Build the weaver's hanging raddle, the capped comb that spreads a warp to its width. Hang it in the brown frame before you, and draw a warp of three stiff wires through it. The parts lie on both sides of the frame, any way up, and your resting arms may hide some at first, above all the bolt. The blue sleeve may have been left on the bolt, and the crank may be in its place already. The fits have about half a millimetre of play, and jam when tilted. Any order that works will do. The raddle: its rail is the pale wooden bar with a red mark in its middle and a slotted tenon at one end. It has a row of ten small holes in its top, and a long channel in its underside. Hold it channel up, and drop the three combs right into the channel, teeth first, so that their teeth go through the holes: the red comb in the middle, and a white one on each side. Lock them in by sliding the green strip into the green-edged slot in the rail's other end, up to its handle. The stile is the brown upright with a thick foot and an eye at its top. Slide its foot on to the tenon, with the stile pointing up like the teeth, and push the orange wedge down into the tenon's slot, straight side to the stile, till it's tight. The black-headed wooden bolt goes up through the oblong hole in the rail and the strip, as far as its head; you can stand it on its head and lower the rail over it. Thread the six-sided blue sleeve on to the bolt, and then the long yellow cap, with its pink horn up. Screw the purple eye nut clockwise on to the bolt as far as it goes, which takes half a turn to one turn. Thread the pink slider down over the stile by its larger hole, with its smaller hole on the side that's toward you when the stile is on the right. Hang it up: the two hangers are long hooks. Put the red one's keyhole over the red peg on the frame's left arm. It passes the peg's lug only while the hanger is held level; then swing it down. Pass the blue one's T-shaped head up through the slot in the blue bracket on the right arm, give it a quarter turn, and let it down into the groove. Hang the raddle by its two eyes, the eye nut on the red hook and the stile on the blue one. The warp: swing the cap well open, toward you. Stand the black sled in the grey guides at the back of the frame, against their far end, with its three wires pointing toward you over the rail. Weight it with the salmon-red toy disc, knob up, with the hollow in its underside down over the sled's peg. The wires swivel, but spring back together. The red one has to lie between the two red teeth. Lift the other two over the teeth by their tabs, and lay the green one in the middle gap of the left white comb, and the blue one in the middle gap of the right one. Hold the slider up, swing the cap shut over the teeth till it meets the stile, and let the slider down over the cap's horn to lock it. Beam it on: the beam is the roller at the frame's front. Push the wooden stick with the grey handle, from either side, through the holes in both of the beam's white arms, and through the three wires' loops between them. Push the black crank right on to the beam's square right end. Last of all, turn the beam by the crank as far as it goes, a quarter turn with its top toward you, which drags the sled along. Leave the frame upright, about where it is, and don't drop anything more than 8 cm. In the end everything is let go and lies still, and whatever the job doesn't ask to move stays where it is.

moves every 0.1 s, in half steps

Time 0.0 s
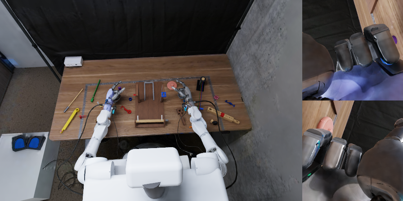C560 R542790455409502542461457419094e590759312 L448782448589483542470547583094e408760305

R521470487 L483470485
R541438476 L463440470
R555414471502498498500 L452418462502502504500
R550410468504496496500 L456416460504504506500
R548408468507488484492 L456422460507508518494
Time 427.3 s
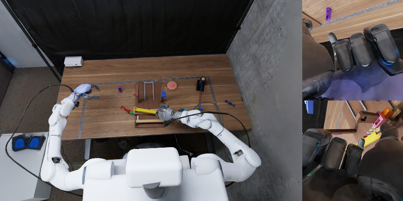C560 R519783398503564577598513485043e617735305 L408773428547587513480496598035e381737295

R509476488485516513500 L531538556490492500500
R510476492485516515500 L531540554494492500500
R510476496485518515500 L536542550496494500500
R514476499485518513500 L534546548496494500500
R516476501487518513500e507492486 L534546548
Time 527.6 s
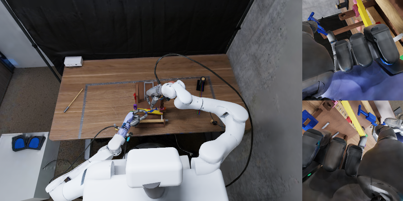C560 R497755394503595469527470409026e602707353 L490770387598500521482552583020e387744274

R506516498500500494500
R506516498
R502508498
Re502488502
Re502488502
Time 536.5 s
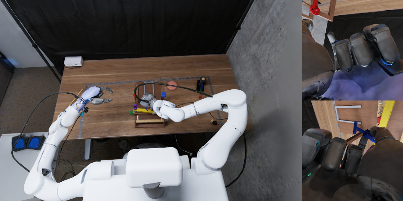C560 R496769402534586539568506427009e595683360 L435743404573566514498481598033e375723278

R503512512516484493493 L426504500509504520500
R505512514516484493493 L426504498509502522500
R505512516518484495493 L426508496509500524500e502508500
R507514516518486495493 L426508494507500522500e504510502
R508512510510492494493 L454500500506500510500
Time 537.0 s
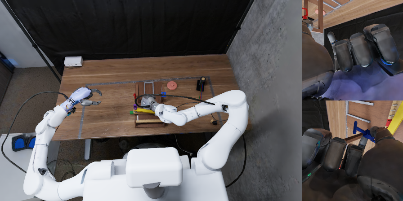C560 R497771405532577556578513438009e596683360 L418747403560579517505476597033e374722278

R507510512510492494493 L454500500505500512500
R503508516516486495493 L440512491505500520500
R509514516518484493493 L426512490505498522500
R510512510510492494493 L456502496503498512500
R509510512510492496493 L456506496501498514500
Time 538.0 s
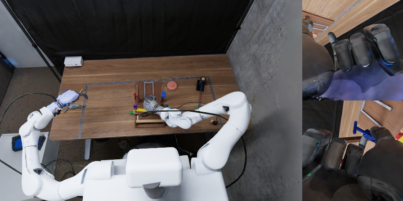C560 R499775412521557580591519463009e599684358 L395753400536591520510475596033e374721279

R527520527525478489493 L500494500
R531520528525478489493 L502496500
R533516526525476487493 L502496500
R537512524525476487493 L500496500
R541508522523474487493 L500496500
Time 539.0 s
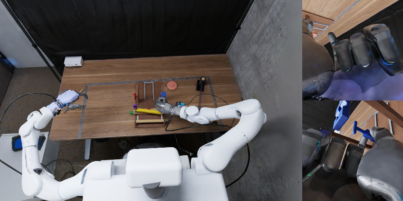C560 R514777418488527596599505511009e611682347 L395752400537591520510475596033e374722279

R514484503502488496493
R518488503502490494493
R516492501502492494493e524506469
R516492503502492494493e528514463
R512490501500492496493
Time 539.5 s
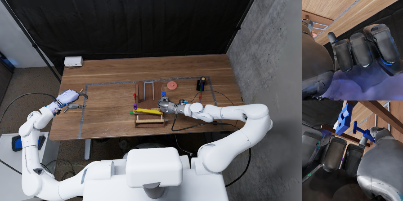C560 R518776418480527594598501520009e616682340 L395752400537591520510475596033e374722279

R508486502502492498493
R508492504
R506500502e506506490
Re504506492
hold
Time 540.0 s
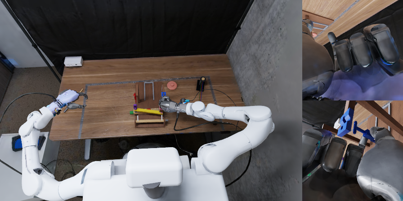C560 R520774418478526594597500522009e617682338 L395752400537591520510475596033e374722279

R498496502
R498498500
hold
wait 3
R502492500500502498493
R502486500
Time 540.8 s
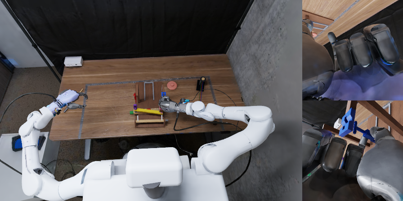C560 R520773418479526594598499522009e617681338 L395752400537591520510475596033e374722279

R500488500
hold
hold
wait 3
R500502498498502498493
hold
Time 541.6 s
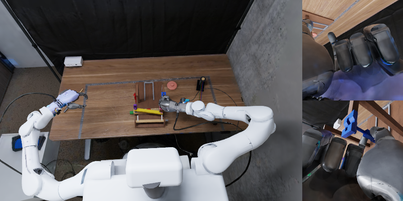C560 R520773418480527594598499521009e618681337 L395752400537591520510475596033e374722279

hold
Re502508496
Re502508496
hold
R496498500
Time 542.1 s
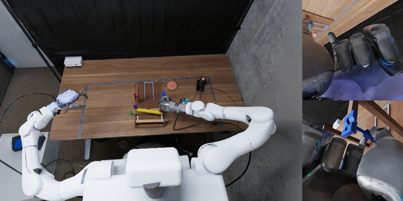C560 R520773418480527594598498521009e618681337 L395752400537591520510475596033e374722279

hold
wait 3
R498496502
R498492502
R500490500
R500488500
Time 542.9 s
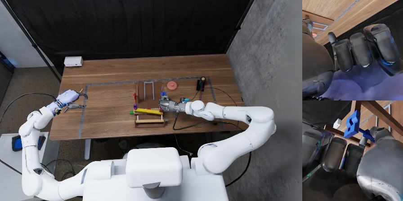C560 R519772418480527594598498521009e618681336 L395752400537591520510475596033e374722279

R500488500
R498484502e509506486
R498486504e507506488
R496486506
R496486506
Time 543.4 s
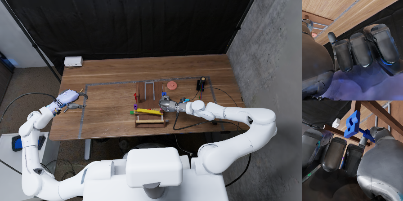C560 R520772417481529594598498521009e619681335 L395752400537591520510475596033e374722279

R496486506
R496486506
R496486506
R496486506
R496488506
R496488506
R496490504
R496490504
R496490506
R498492506
R498492504
R496490504
R496490506
R496492506
R498492504
R498490506
R498496504502504500494
R500502504504508498494
R502508502502508498494
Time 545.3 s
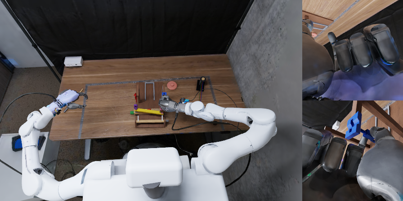C560 R520771418484527595598497518009e619682335 L395752400537591520510475596033e374722279

R500510498500506498494
R502510498
R502510498
R502510498
R502508498
R502508496
R502510496
R502510496
R502510496
R502510498
R502510498
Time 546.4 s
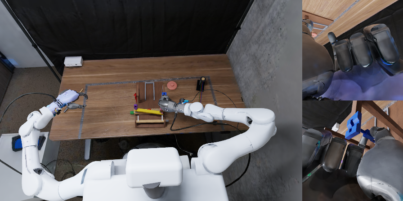C560 R520771418486526595599497515009e619682335 L395752400537591520510475596033e374722279

R502508496
R502506496
R502508496
R504510496
R506512494
R506510496
R504510496
R504510496
R504512494
R504512494
R504510496
R504510496
R504512496
R504512494
R504510494
R504510496
R504510496
R504512496
R506510496
R504508496498502496494
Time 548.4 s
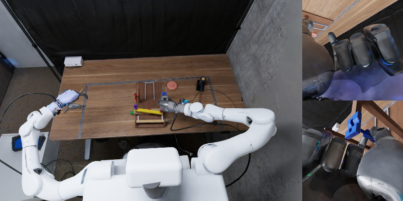C560 R520771418486526596599497515009e619682335 L395752400537591520510475596033e374722279

R504508496
R504508496
R504510496
R504510496
R504510496
R504510496
R504510496
R504508496
R502506496
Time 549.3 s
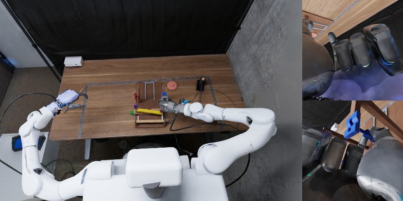C560 R520772417487527595599496515009e619682335 L395752400537591520510475596033e374722279

R502504498
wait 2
R502500498
R504498496
R504494498
R502492498
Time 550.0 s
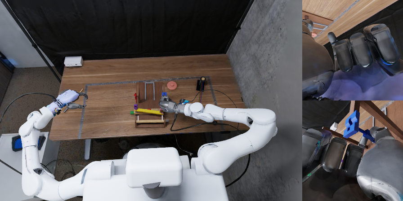C560 R521772417487527595599495515009e619681334 L395752400537591520510475596033e374722279

R500488500
R500484502
R498484504
R496486506
R496486506
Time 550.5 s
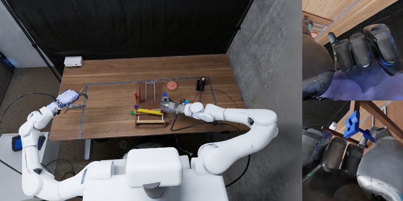C560 R522772416487529595599494515009e620681333 L395752400537591520510475596033e374722279

R496486506
R496486506
R496486506
R496486506
R496486506
R496488506
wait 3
R502506500502502502494
